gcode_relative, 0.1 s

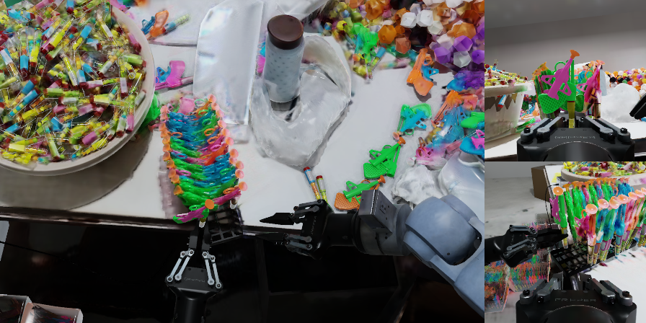R 529 25 44, 15 84 -53, 98 -17 0, 25. L 531 125 53, 98 -4 19, -1 -99 -12, 10. Camera 112 24 1093, 46 4 -89, 9 -100 0

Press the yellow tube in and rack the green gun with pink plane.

T1 G91 G1 X0.0 Y0.0 Z0.0 A0.0 B0.0 C0.0 S25.3
T2 G91 G1 X0.0 Y0.0 Z0.0 A0.0 B0.0 C0.0 S0.0
